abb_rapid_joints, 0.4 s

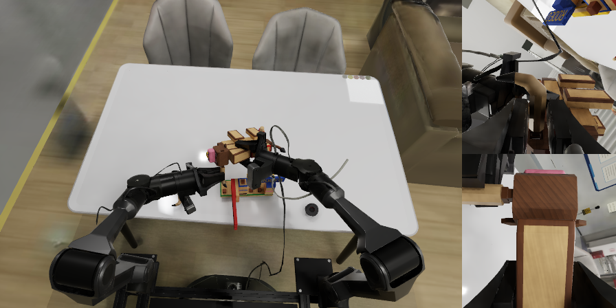R joints 29 84 -58 -86 -32 15, 321 16 258, 46 83 -32, 53 3 84, 31. L joints -7 77 -37 85 -57 87, 254 72 237, 37 -91 -20, 75 42 -50, 13. Camera -101 13 960, 51 4 -86, 7 -100 0
T_ROB_R: MoveAbsJ [28.9,84.4,-58.4,-86.5,-31.9,14.9], vmax, fine, tool0;
T_ROB_R: g_MoveTo 31.2;
T_ROB_L: MoveAbsJ [-6.6,77.2,-37.1,85.0,-57.2,87.0], vmax, fine, tool0;
T_ROB_L: g_MoveTo 13.0;

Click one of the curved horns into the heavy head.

T_ROB_R: MoveAbsJ [29.0,84.5,-58.3,-86.2,-31.8,14.8], vmax, fine, tool0;
T_ROB_R: g_MoveTo 0.0;
T_ROB_L: MoveAbsJ [-6.1,77.5,-37.4,85.7,-57.6,87.0], vmax, fine, tool0;
T_ROB_L: g_MoveTo 0.0;
